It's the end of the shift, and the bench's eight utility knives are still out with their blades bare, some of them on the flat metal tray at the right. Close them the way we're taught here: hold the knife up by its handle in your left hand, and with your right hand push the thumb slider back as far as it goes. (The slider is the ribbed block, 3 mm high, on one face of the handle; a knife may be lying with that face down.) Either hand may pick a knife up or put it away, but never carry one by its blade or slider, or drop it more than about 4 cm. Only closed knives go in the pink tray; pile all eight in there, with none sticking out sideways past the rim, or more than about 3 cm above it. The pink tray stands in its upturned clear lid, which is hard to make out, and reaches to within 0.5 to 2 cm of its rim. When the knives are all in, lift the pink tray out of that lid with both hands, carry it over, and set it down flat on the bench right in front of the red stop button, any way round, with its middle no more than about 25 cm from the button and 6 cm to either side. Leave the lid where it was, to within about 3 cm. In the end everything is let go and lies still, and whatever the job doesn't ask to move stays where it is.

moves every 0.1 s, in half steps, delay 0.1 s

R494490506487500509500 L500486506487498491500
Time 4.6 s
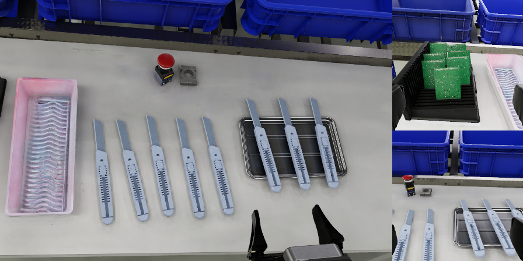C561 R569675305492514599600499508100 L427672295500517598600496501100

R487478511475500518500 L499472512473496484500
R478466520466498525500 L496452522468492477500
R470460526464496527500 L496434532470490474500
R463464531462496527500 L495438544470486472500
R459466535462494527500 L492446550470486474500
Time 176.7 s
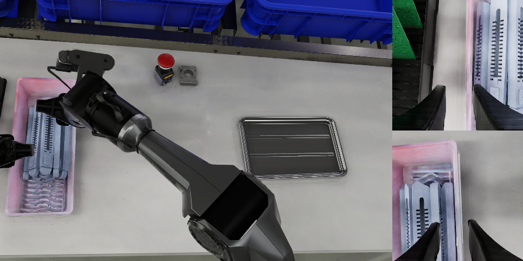C561 R477693355480589540598520503024 L448696340507591541599490506025

R494494502 L518474527517500491500
R494494504 L514478525515500491500
R500492502 L513482519513500493500
R506490502 L507488513506500496500
R508488501 L504494506
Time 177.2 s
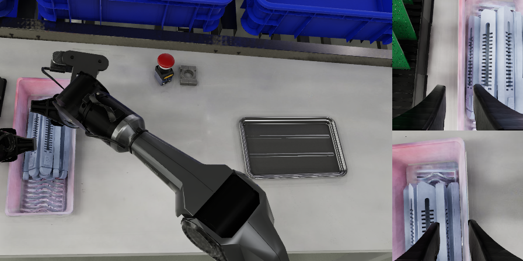C561 R475694355481589540598520503024 L450693342510588546599487505025

R506488500
R506488502
R506488500
R504492500
R502494500
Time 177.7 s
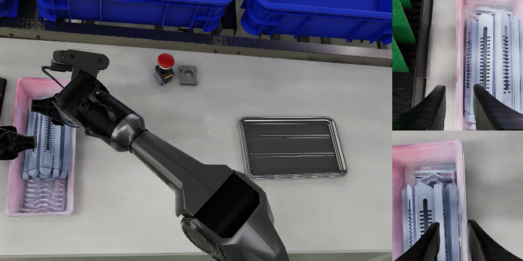C561 R476694355482590541598518503024 L450693343510588547599486505025

R502494500
R500494500
R500494500
R500496500
hold
hold
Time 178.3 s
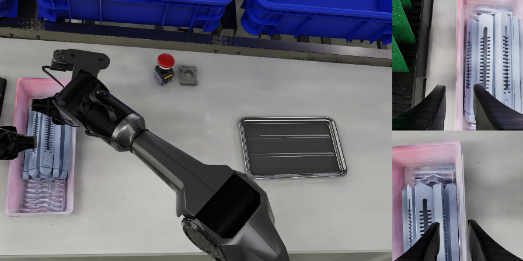C561 R476693355482589541598518503024 L450693343510588547599486505025

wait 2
R500512504 L503520508
R499524510 L507538517
R499542516500502502500 L509562517
R496558520 L507576515
R497572516 L502558506
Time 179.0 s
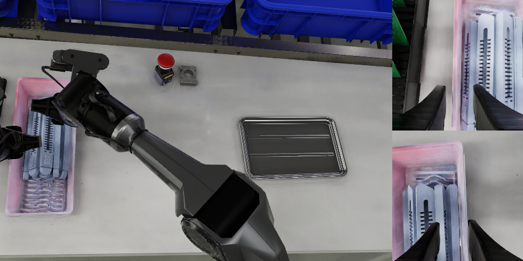C561 R475696356481589541598519504024 L451700346510588547599485506025

R501576514 L500534500
R501554512 L498514496
R501532510 L496508496
R501516508 L496508494
R503510508 L496508494
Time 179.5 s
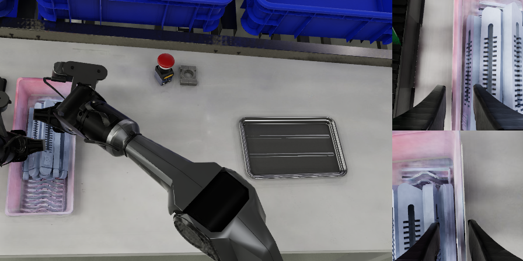C561 R475704357482589541598519503024 L451703347511587547599485506025

R503512508 L496506494
R504512506 L498506496
R502510502 L498504498
R502506500
hold
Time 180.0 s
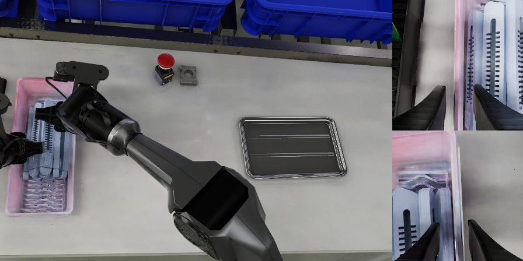C561 R475706358481589541598519503024 L451704346510588547599486505025

hold
R500498500500500500475 L500500500500502498475
R500498500500500500475 L500500500500502498475
R500498500500500500490 L498500500500500500489
hold
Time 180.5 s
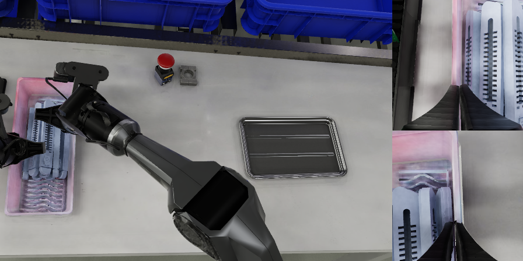C561 R475706358481589541598519503001 L452704346511588547599485504002

hold
hold
hold
hold
hold
hold
